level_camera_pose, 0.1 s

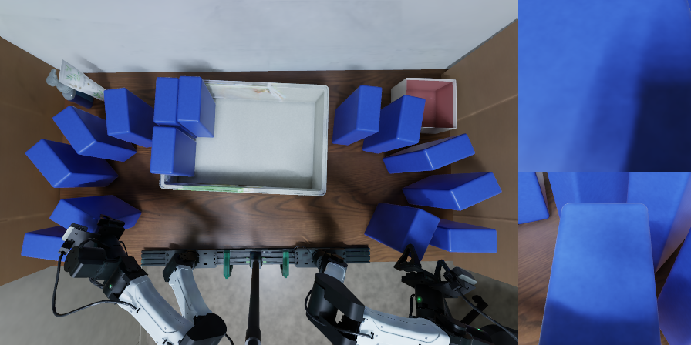R 470 602 -203, 37 53 76, 89 2 -45, 93. L -512 675 -135, -72 56 41, 50 1 87, 68. Camera 867, 0 100 6, 100 0 0
R618650199537553576589502455093 L372669216428556541550501587068

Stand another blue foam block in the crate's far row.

L372662217427554542550500587056
